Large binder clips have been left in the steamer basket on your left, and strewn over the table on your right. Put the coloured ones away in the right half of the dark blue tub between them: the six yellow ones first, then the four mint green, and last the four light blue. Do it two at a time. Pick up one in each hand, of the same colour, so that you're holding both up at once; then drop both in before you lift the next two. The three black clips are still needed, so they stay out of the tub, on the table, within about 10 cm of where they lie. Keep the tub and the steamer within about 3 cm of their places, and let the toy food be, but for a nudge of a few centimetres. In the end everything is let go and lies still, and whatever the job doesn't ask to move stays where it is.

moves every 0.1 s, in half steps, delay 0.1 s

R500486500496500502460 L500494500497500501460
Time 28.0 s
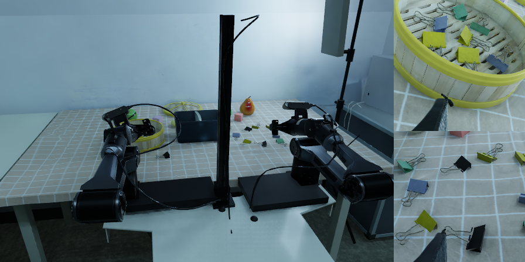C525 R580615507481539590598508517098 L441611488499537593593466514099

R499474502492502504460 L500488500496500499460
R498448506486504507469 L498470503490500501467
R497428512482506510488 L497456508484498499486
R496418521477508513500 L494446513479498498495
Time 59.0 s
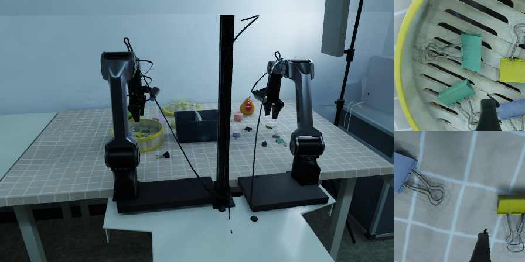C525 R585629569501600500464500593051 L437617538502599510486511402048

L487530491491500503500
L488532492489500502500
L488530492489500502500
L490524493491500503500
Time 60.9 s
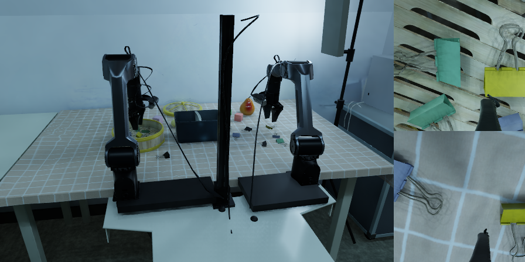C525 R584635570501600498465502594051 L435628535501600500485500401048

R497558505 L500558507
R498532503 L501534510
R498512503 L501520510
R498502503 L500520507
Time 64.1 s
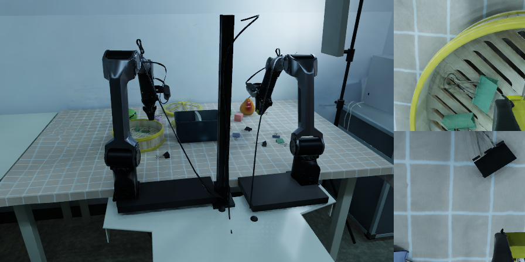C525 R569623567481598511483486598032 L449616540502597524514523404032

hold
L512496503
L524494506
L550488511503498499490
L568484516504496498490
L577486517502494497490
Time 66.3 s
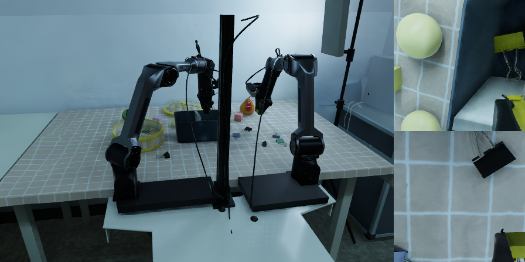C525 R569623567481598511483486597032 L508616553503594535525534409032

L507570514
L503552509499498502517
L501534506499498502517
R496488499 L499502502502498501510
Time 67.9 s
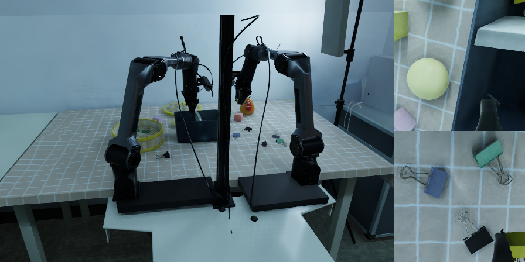C525 R543608560480597513482483597032 L489611552500594533529531410048

R429506477 L422500494494500498500
R430510478499504497490 L421500493495500497500
R430512478 L421500493495500497500
R430512478 L420500495495498497500
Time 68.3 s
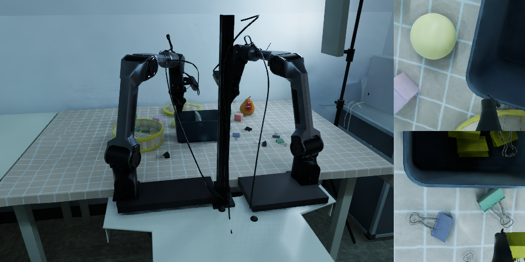C525 R529607556480597514482483597032 L475611551500595530531529409048

R428510482500504500490 L421500493495498497500
R430518483 L421500493495498497500
R432524484 L421500493495498497500
R448548492498502496490 L421502493495500497500
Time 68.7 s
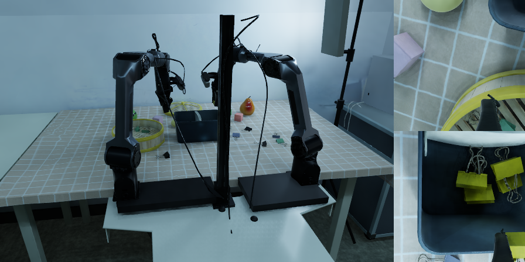C525 R516608552479597513482483597032 L461610550500596528533526409048

R464568500497502493490 L421502493494500498500
R481584507496504492490 L422502492492500497500
R495594508496504492490 L421502489492498497500
R502588508494504491490 L421502486492498497500
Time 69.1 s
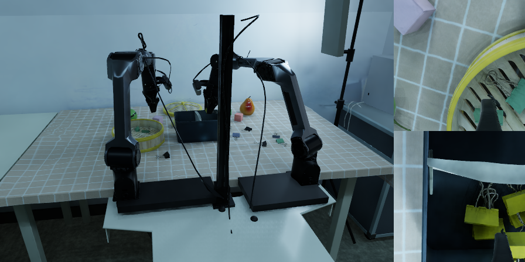C525 R510617550481597511481485597032 L447610550499597526534525409048

R503580507494502491490 L421502486492498497500
R504556505497502493514 L427512488491500496500
R505538503499502494511 L433522492488500497500
R505506503501502496506 L456544498484500495500
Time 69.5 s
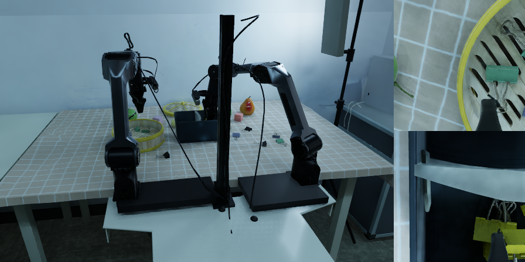C525 R509627551483598509482488598039 L434611549499597524536522409048

R506484502501502498500 L477566502480500494500
R513456502503500499500 L493564503482502495500
R519432500504500501500 L500552500486502496500
R538428508503492502500 L503528499491502496500
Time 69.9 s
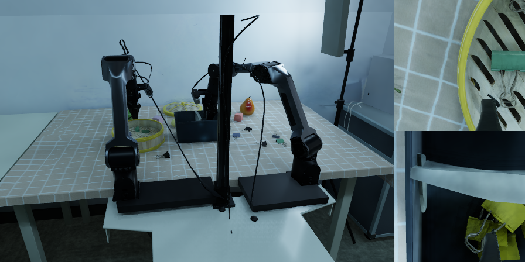C525 R509624551482598510482487597042 L429619550500599516537515408048

R557438518501484503500 L503514499495500497500
R578466530499476504500 L503506499
R585486532497470505500 L503506499
R586504530497468505508 L504506498
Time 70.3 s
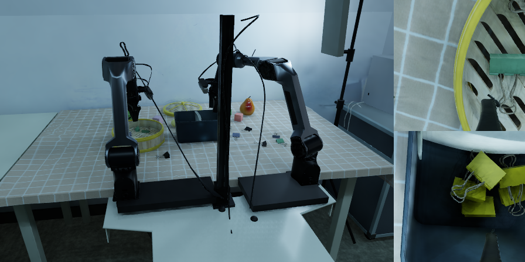C525 R519613556477597510471484594042 L429621550500599514537513408048

R585518527495468504508 L504506498
R578534523493470503505 L501504498
R567540518493474503500 L502504497
R551542510492480502500
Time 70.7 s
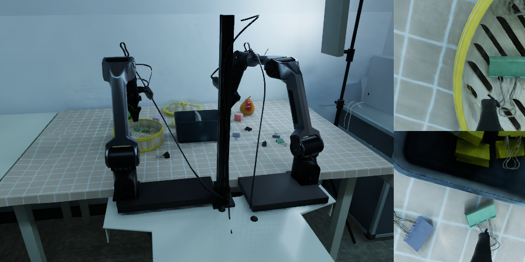C525 R530615562473596507458482589050 L429622550501599514537512408048

R534548503491486499500
R522550500489490498500
R518550498489492498500
R516544498489494498500
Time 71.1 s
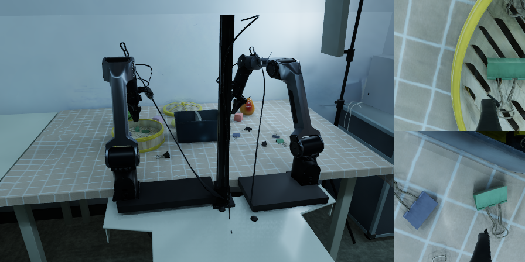C525 R535621563472596501450484585050 L429622550501599513537512408048

R516538498491496499500
R513532499492498497500
R508530498492500497500
R505530496492500497500
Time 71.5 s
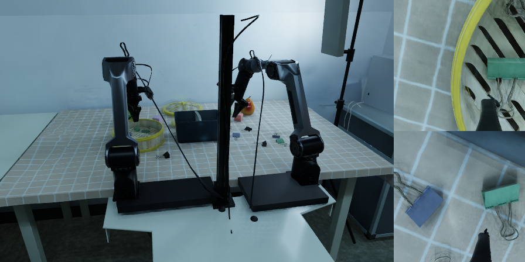C525 R536624563472596499448486584050 L429622550501599513537512408048

R502530497492502497500
R502528497494500498500
R502522497
R504516498
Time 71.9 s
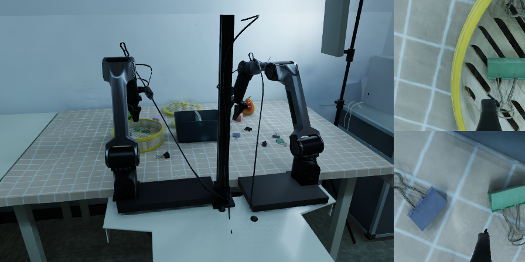C525 R536627563473596497448488584050 L429622550501599513537512408048

R504514498
R505514496
R504514498
R504514498
R502512497
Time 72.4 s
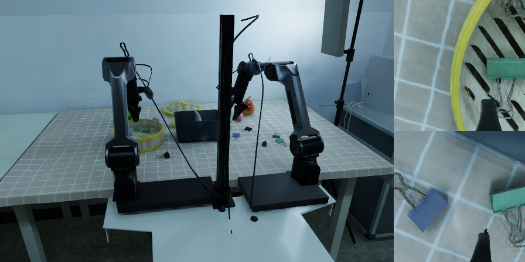C525 R536628563473596496447489584050 L429622550501599513537512408048

R502508497
R504504498
hold
hold
